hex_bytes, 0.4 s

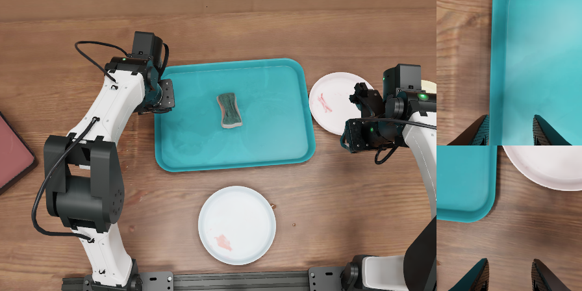R 280 789 280, -20 97 12, 97 19 13, 32. L -164 837 398, 1 98 21, 99 -3 12, 33. Camera 923, -2 94 33, 100 2 0

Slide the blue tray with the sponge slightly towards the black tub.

800800800800800800A9685975587A8267A183CA80
